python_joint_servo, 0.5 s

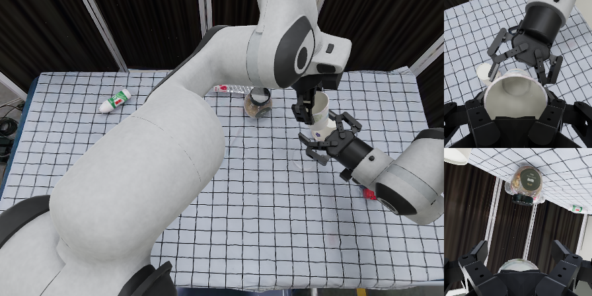R joints -38 19 19 -136 108 118 -33, 590 -260 183, 72 66 -21, -69 70 -19, 85. L joints -29 40 -4 -70 -25 112 44, 591 -238 266, -17 -41 -90, -92 39 0, 65. Camera 261 -35 858, 35 2 -94, 3 -100 -1
right.servo_j([-0.659, 0.335, 0.324, -2.372, 1.890, 2.055, -0.580])
right.gripper.move(0.085)
left.servo_j([-0.515, 0.693, -0.075, -1.214, -0.438, 1.953, 0.767])
left.gripper.move(0.065)

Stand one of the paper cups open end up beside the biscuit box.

right.servo_j([-0.660, 0.335, 0.324, -2.371, 1.888, 2.055, -0.580])
left.servo_j([-0.509, 0.677, -0.068, -1.182, -0.434, 1.901, 0.755])
